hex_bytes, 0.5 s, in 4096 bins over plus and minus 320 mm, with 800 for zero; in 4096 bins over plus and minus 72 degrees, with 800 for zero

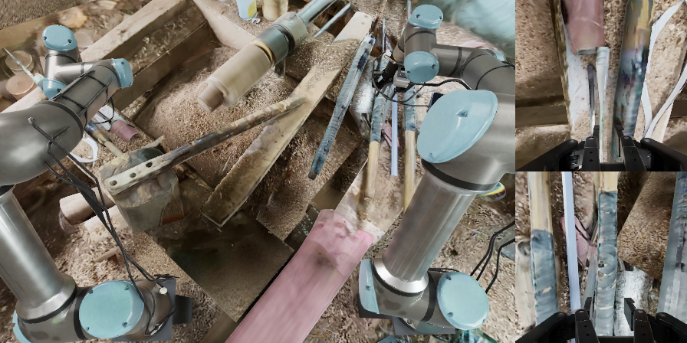R 426 872 692, 0 100 1, -97 0 24, 46. L -639 874 690, -34 94 9, -61 -15 -78, 23. Camera 968, -2 91 42, 100 2 0

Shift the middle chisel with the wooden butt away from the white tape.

8048008108008008007A4802801802800800800BC6
